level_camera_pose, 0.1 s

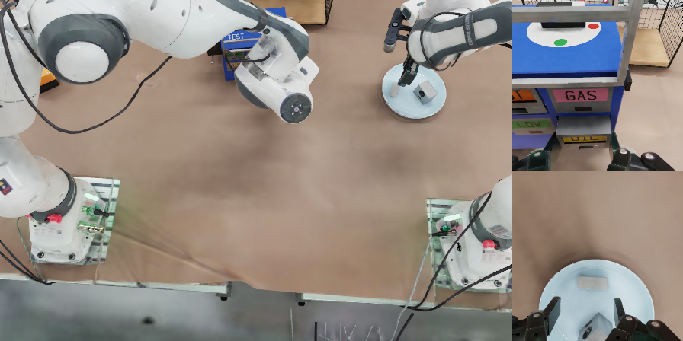R 411 971 630, 0 100 0, 34 0 94, 59. L 59 992 659, -8 68 73, 99 0 11, 50. Camera 1061, 0 94 34, 100 0 0
R603743408500600500534500594059 L515748415492568573599500511050

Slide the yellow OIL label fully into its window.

R603743408500600500533500594060 L514746415492567574599500511036
